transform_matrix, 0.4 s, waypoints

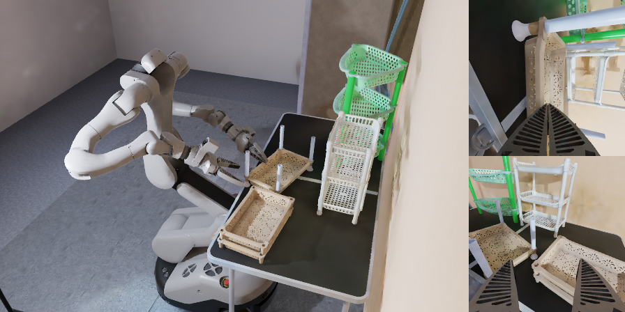R 419 -126 189, 79 35 -50, 44 -90 6, 119. L 442 193 59, 87 -33 -37, 35 -11 93, 0. Camera 886 -1462 1253, -28 77 -56, 94 34 0
right matrix: 0.427 0.437 0.792 0.419 0.267 -0.897 0.352 -0.126 0.864 0.061 -0.500 0.189; gripper: 0.119
left matrix: 0.348 0.355 0.868 0.442 0.937 -0.108 -0.332 0.193 -0.025 0.929 -0.370 0.059; gripper: 0.000

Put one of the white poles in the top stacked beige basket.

right matrix: 0.305 0.597 0.741 0.396 0.234 -0.802 0.550 -0.035 0.923 0.006 -0.385 0.181
left matrix: 0.350 0.366 0.862 0.440 0.936 -0.117 -0.331 0.193 -0.020 0.923 -0.384 0.054
